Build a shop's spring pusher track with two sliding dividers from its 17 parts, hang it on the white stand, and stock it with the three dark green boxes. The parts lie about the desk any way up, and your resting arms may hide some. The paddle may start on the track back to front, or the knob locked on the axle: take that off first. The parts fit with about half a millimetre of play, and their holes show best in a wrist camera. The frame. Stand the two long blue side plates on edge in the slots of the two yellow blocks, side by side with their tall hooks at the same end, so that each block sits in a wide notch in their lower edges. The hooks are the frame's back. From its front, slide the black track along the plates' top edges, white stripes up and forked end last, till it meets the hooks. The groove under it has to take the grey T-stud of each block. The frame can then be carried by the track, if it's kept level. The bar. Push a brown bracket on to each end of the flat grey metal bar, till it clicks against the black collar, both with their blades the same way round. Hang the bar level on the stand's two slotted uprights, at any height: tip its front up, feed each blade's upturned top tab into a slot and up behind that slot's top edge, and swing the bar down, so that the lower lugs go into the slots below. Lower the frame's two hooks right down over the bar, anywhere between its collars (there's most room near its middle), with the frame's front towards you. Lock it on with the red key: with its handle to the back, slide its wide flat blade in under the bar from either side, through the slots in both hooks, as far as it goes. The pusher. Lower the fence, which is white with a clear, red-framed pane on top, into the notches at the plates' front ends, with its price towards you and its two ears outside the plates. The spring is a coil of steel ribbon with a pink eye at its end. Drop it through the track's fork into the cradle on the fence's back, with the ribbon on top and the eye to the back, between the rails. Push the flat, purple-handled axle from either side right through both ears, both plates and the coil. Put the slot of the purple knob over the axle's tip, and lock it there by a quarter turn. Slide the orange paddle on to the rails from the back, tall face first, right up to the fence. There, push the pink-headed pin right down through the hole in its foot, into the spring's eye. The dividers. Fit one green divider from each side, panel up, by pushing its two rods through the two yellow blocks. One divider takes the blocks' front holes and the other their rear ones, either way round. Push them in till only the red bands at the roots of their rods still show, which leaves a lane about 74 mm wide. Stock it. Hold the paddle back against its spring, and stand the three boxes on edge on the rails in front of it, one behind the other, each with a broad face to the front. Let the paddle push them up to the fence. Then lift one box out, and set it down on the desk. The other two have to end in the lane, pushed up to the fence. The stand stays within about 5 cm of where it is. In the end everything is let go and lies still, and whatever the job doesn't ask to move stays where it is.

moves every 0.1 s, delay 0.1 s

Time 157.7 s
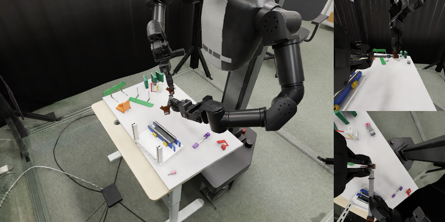C544 R510707507528592474488476404004e497603597 L504704474442538572528592474010e613644403

R500499499
R501498499
R501498498500500499497
R500499498
R499499497
R500499497
R500499496
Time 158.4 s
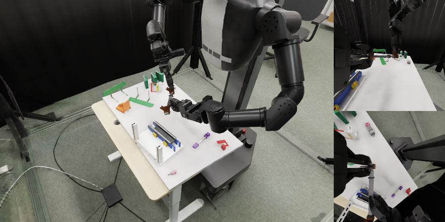C544 R510707506529592474488476404004e497603597 L504704474442538572528592474010e613644403

R499499496
R499499496
R499499497
R499499497
R499499496
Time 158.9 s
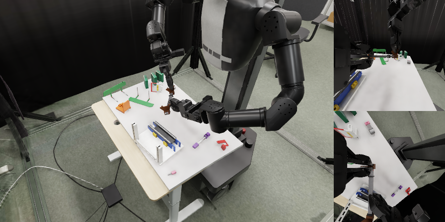C544 R510706505529592474488476404004e497605596 L504704474442538572528592474010e613644403

R499499497
R500499498
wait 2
R499499495
R499498491
R499497489
